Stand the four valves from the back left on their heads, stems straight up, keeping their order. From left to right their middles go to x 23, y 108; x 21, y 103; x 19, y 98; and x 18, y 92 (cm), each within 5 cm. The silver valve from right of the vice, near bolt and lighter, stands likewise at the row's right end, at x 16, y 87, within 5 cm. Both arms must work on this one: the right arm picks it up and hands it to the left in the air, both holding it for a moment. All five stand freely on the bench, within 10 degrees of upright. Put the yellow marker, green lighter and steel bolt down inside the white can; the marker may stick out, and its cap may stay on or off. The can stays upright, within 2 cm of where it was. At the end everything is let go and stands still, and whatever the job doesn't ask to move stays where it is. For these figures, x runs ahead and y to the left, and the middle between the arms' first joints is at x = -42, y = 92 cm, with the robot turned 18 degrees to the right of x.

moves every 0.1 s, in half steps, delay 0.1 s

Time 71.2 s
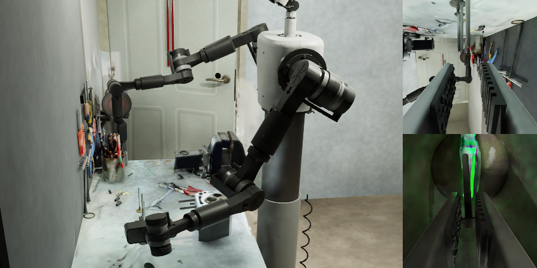C521 R405718767500600499460500592014e480635809 L453706587474524593404500473020e535678576

hold
hold
hold
hold
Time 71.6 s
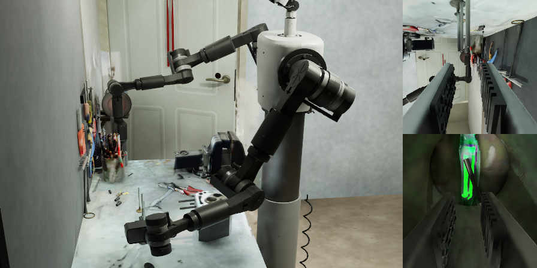C521 R405718767500600499460500591019e480635809 L453706587474524593404500473020e535678576

hold
R500462500
R500426500
R505406494500500502513
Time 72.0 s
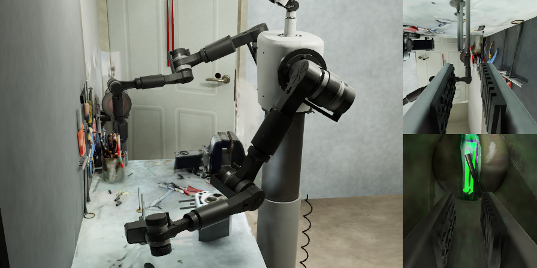C521 R406712767501600500460500591019e480633811 L453706587474524593404500473020e535678576

R511400487500500502513
R535414471500500502505
R557430455
R567438450
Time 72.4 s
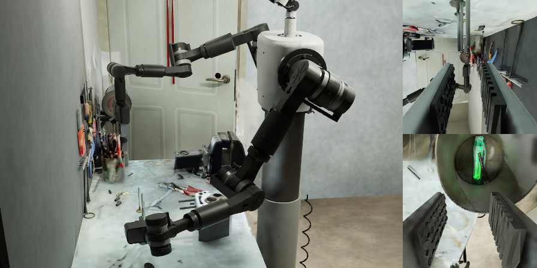C521 R413693761500600499461500592032e479629816 L453706587474524593404500473020e535678576

R567438450
R565440450
R565438448
R563440450
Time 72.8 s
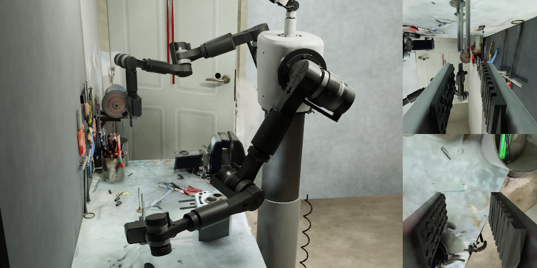C521 R428681751500600500461500592032e479628817 L453706587474524593404500473020e535678576

R559444452
R533468471
R507490489
hold
